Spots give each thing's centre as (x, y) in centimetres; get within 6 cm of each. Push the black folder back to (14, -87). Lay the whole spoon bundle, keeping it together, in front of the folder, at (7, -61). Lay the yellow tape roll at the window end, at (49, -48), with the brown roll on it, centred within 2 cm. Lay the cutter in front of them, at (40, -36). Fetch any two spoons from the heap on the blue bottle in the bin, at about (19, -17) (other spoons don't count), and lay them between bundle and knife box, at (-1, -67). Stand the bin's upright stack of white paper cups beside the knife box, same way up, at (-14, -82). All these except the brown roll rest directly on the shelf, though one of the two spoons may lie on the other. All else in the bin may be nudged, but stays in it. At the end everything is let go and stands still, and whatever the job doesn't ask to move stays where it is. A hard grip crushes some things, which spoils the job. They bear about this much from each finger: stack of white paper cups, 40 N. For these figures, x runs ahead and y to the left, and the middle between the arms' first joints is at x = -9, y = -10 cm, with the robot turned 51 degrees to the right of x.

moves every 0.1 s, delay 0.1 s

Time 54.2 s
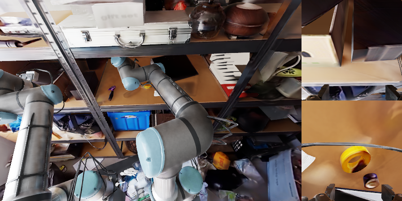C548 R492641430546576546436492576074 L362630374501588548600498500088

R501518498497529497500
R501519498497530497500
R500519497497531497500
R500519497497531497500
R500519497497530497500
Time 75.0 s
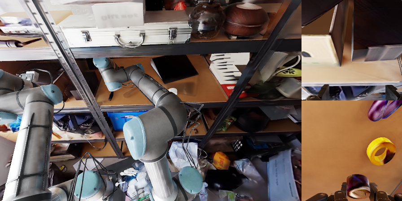C548 R431637448498570571400500497036 L362630374501588548600498500088

R474502494
R487502497
R494502499
R497502500
R499502500
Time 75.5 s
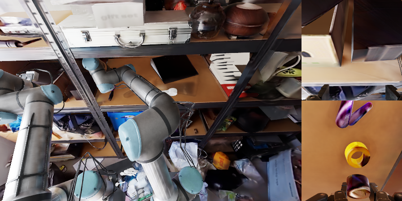C548 R421637445498570572400500497036 L362630374501588548600498500088

hold
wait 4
R501505502
R501510503498500500490
R501514504
R500517505497500500490
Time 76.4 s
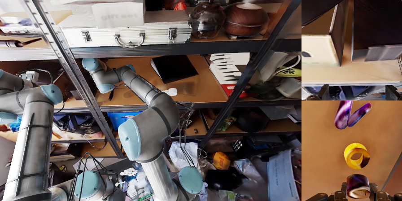C548 R421638446498570571400500497036 L362630374501588548600498500088

R500519505496500500490
R500519505496500500490
R500519505496500500490
R500518505496500500490
R500517504497500500490
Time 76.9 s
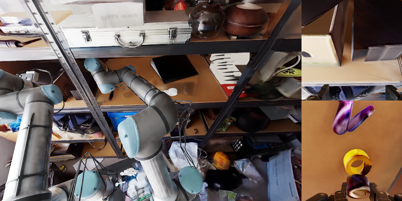C548 R421644447498573569400500497036 L362630374501588548600498500088

R500517503
R500515502
R500515502
R500511501499500501520
R500507501500500501520
